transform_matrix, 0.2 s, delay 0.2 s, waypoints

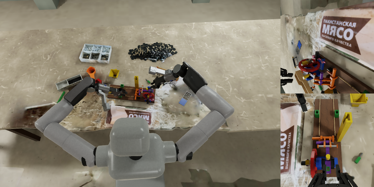R 483 -128 151, 12 60 -79, 98 -19 0, 20. L 436 72 128, 9 -75 -65, -3 65 -76, 19. Camera -122 -22 1145, 48 -1 -88, -5 -100 -1
right matrix: 0.153 0.981 0.118 0.483 0.777 -0.193 0.599 -0.128 0.611 0.000 -0.792 0.151; gripper: 0.020
left matrix: -0.995 -0.034 0.090 0.436 -0.090 0.653 -0.752 0.072 -0.034 -0.757 -0.653 0.128; gripper: 0.019

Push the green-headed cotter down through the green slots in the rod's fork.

right matrix: 0.395 0.843 0.364 0.533 0.621 -0.538 0.571 -0.131 0.677 0.001 -0.736 0.149; gripper: 0.026
left matrix: -0.995 -0.035 0.091 0.436 -0.091 0.652 -0.752 0.072 -0.033 -0.757 -0.652 0.128; gripper: 0.018
